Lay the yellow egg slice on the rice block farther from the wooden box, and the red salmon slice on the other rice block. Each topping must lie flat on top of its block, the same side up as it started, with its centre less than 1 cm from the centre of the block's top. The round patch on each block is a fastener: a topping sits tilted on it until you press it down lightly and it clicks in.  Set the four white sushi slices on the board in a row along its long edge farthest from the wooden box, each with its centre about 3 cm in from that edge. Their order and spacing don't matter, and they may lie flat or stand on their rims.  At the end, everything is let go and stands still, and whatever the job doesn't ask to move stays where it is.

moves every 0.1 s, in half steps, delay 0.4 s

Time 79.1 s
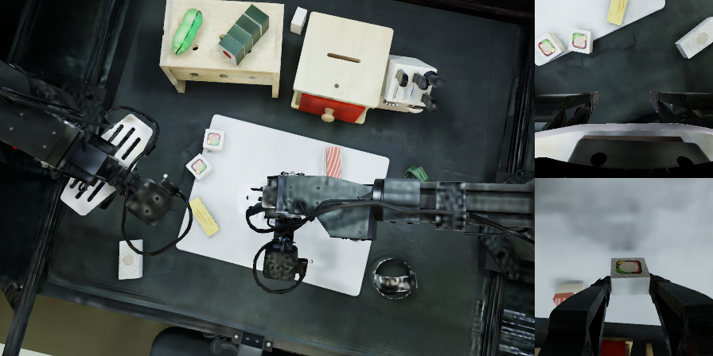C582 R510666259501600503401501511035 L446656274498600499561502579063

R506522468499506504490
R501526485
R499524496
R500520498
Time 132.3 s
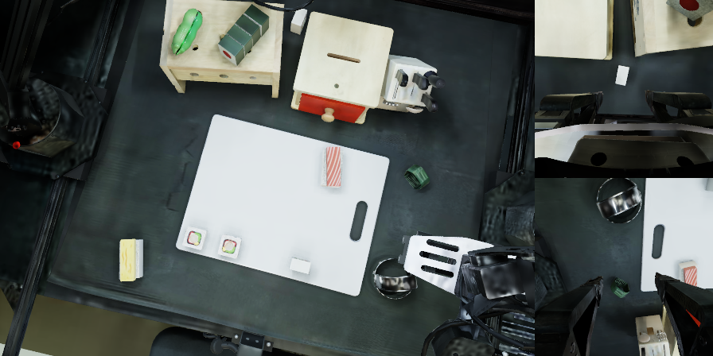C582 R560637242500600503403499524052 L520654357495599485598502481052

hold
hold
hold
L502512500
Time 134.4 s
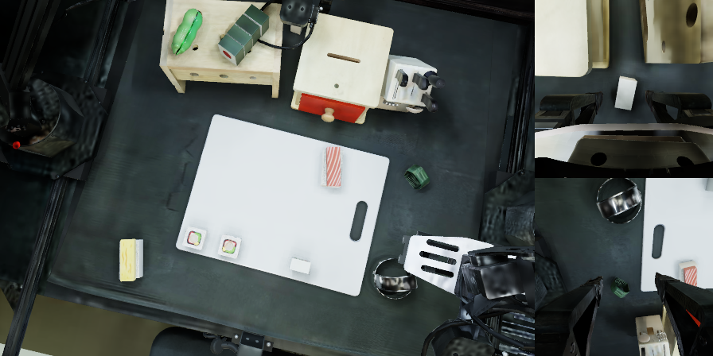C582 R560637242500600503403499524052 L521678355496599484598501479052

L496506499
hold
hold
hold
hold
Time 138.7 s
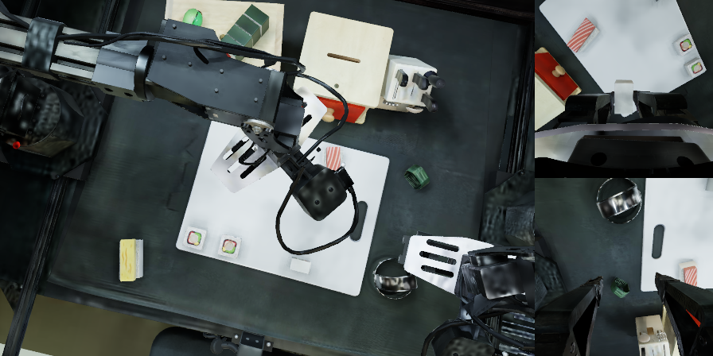C582 R560637242500600503403499524052 L502637273502600497572501569020

L508626417494462489490
L506640450494466493490
L506622478497476495490
L506600491497484495490
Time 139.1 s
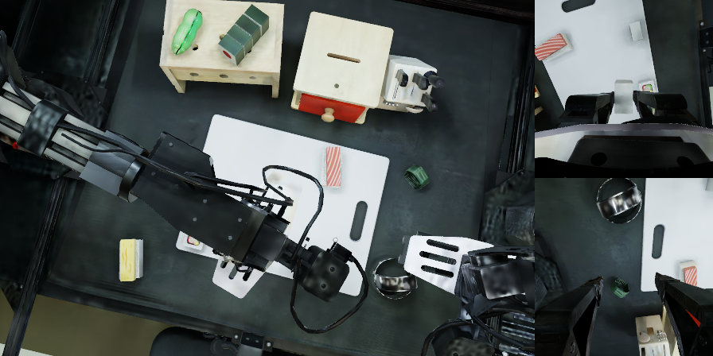C582 R560637242500600503403499524052 L501644246508600497546499589020

L504572497499492496490
L504556501
L504536501
L502526502
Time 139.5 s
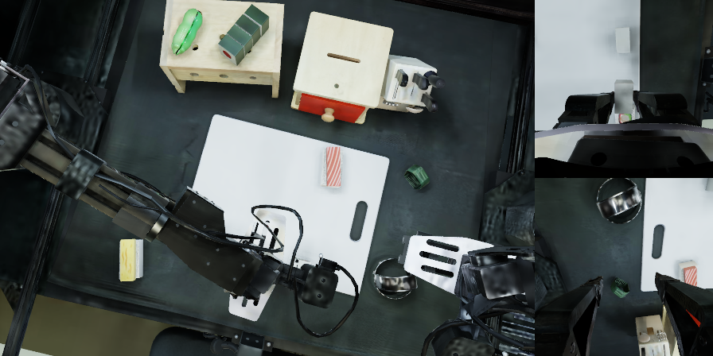C582 R560637242500600503403499524052 L501666237512599495528501596020

L502520502
L502520502
L502512502
L504506501
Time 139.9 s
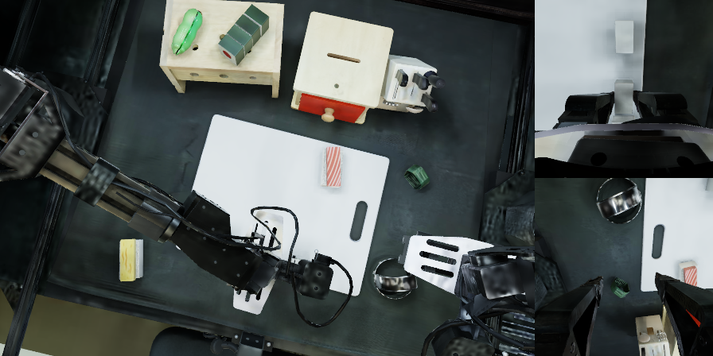C582 R560637242500600503403499524052 L501674237513599495526502597020

L502504502
L502504502
L502504502
L502504502
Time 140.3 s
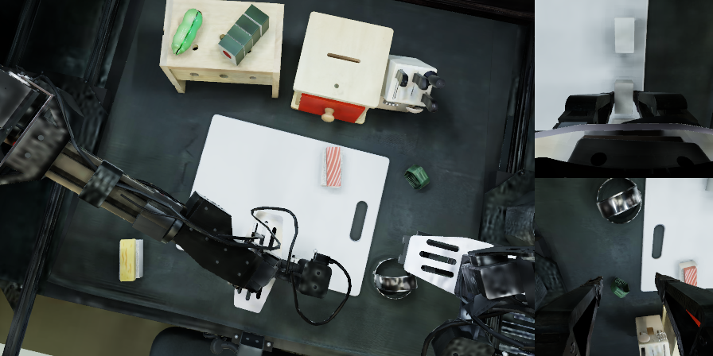C582 R560637242500600503403499524052 L501676237513599495526502597020

L504502501
hold
hold
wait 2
L500500498500500500518
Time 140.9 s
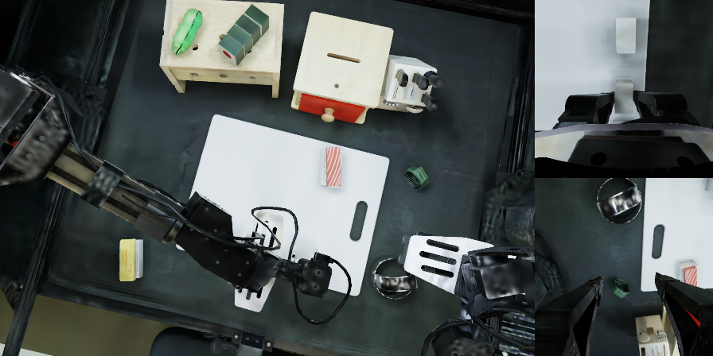C582 R560637242500600503403499524052 L501677237514599495525501597020

L500500498500500500518
L500500498500500500513
hold
hold
hold
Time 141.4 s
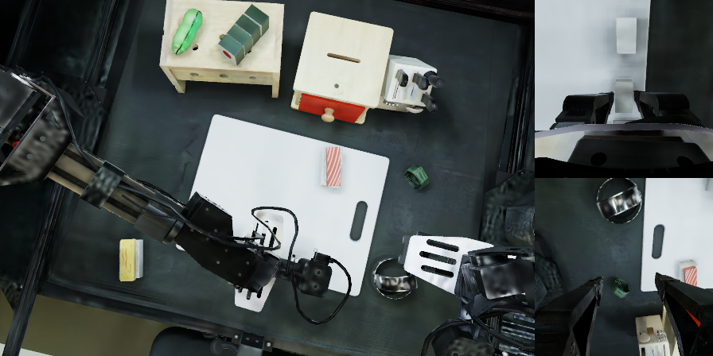C582 R560637242500600503403499524052 L501677237514599496525501597029

hold
L500484500
L500470500
L500442508498498500500
L499416515498494500500
L486408554498486502500
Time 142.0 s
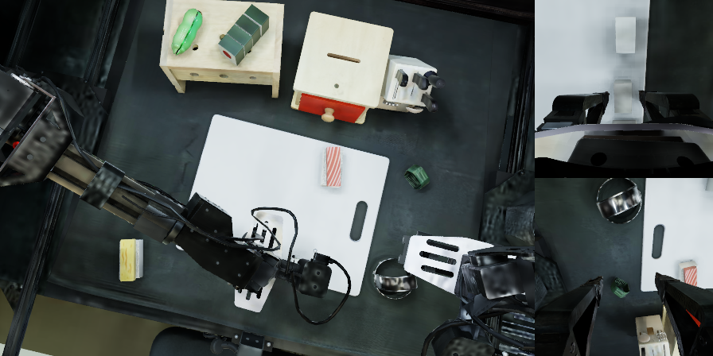C582 R560637242500600503403499524052 L501677237513599496525501597036

L476416593500476508500
L465436630501468514500
L458452645502464518500
L459464629501470516500
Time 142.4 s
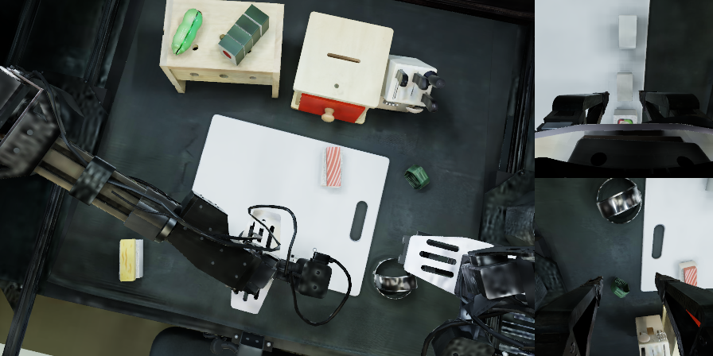C582 R560637242500600503403499524052 L499670239511599497524500597036

L461470608500476512500
L470480573500486508500
L478486551499494504500
L487492527
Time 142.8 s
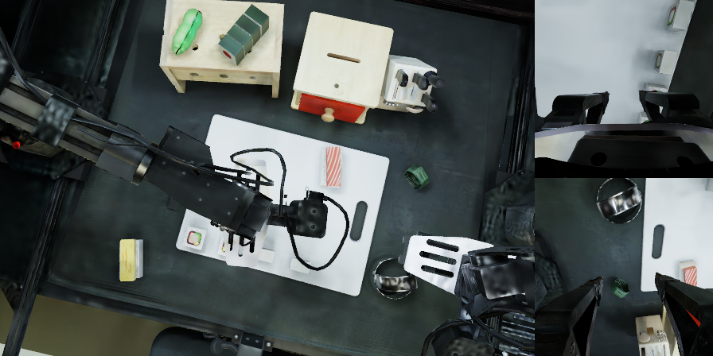C582 R560637242500600503403499524052 L493660259503600499507501600036

L493496516
L496498509
L495498507
L495498507
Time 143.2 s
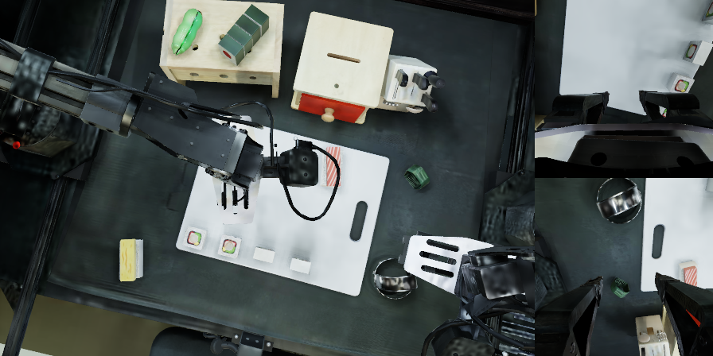C582 R560637242500600503403499524052 L489656271499600499498501600036

L497496507
L499498506
L499500504
hold
hold
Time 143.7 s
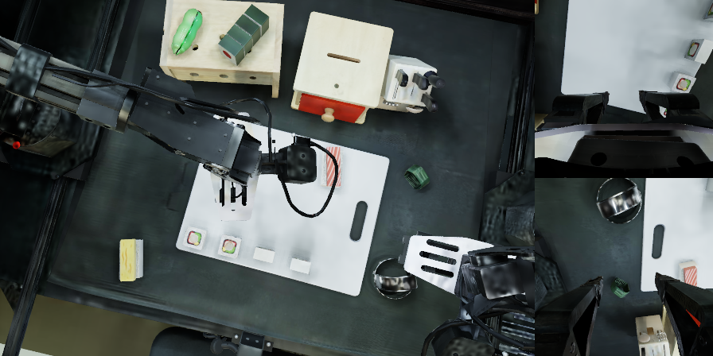C582 R560637242500600503403499524052 L488656271499600499498501600036

hold
hold
hold
hold
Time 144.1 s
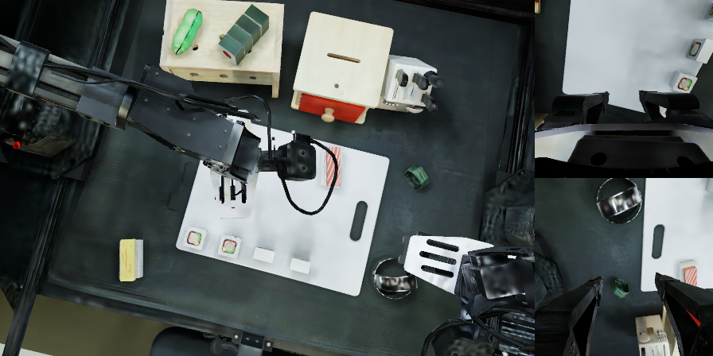C582 R560637242500600503403499524052 L488656272499600499498501600036

hold
hold
hold
hold
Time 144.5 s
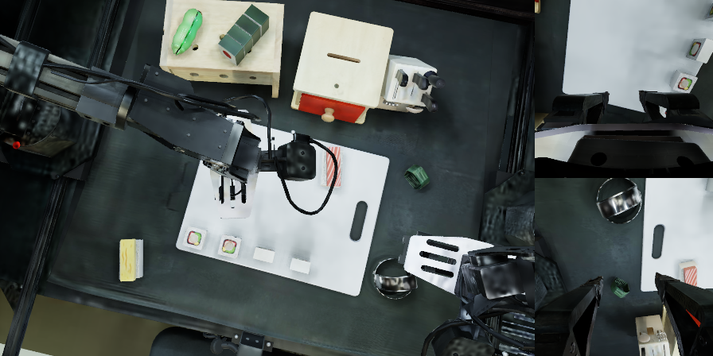C582 R560637242500600503403499524052 L488656272499600499498501600036

hold
hold
hold
hold
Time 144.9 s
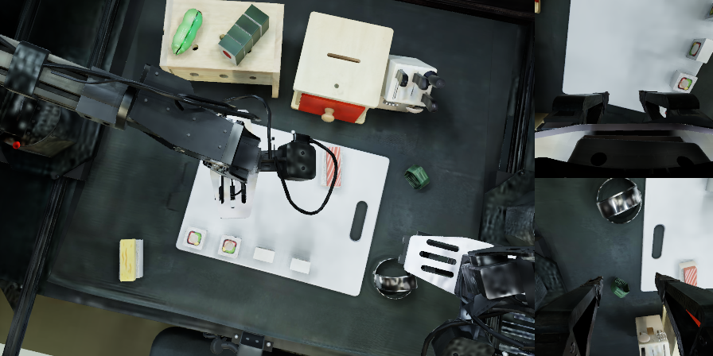C582 R560637242500600503403499524052 L488656272499600499498501600036

done
